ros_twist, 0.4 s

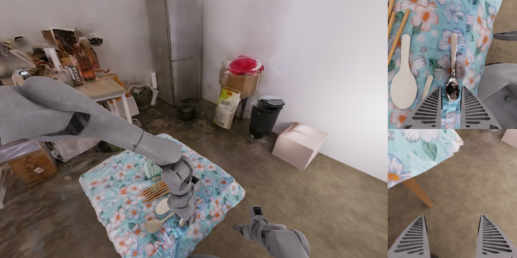R 438 -235 -124, 51 -1 -86, -2 -100 0, 119. L 391 73 33, 9 0 -100, -57 -82 -5, 44. Base. Camera 40 27 721, 84 0 -54, 0 -100 0

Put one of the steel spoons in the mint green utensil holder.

right_twist: {linear: {x: 0.000, y: 0.000, z: 0.000}, angular: {x: 0.00, y: 0.00, z: 0.00}}
right_gripper: {position: 0.119}
left_twist: {linear: {x: 0.003, y: -0.002, z: -0.004}, angular: {x: 0.00, y: 0.00, z: 0.00}}
left_gripper: {position: 0.045}
cmd_vel: {linear: {x: 0.000, y: 0.000}, angular: {z: 0.000}}
